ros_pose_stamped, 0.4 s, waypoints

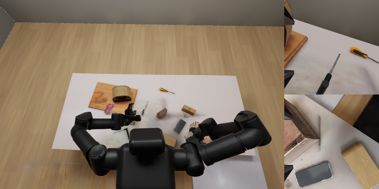R 172 -388 189, 0 1 -100, 83 56 1, 77. L 429 105 123, 80 -34 -49, -58 -24 -78, 78. Camera 6 3 1375, 40 2 -92, 1 -100 -2
right_pose: {position: {x: 0.1724, y: -0.3878, z: 0.1890}, orientation: {x: -0.470, y: -0.883, z: -0.005, w: 0.001}}
right_gripper: {position: 0.0772}
left_pose: {position: {x: 0.4292, y: 0.1049, z: 0.1229}, orientation: {x: -0.632, y: 0.590, z: -0.472, w: 0.175}}
left_gripper: {position: 0.0783}

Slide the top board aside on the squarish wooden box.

right_pose: {position: {x: 0.1565, y: -0.3968, z: 0.1674}, orientation: {x: -0.486, y: -0.874, z: 0.000, w: 0.000}}
right_gripper: {position: 0.0780}
left_pose: {position: {x: 0.3971, y: 0.0119, z: 0.1349}, orientation: {x: -0.743, y: 0.549, z: -0.380, w: 0.047}}
left_gripper: {position: 0.0639}
